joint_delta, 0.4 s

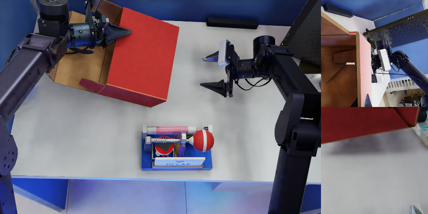R joints -4 142 112 -51 -67 -80, 502 -182 77, 13 92 -37, 99 -14 -1, 87. L joints -12 122 103 -7 57 -45, 518 54 235, 31 -92 -23, -28 -32 91, 2. Camera 6 4 868, 43 -5 -90, -1 -100 5

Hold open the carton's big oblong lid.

R521477479543480551493 L506424515319450703498
